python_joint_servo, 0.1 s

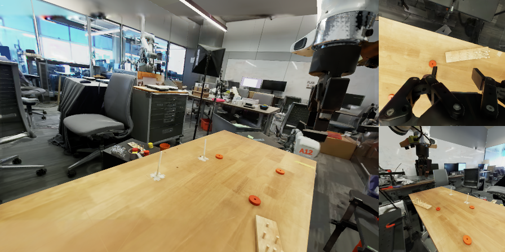R joints 12 -18 7 -145 9 123 -2, 378 153 292, -10 7 -99, -27 96 9, 63. Camera 363 607 359, 63 -71 -30, -71 -69 13
arm.servo_j([0.205, -0.314, 0.127, -2.526, 0.156, 2.139, -0.043])
arm.gripper.move(0.063)

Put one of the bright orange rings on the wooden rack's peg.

arm.servo_j([0.163, -0.284, 0.078, -2.580, 0.110, 2.233, -0.139])
arm.gripper.move(0.060)
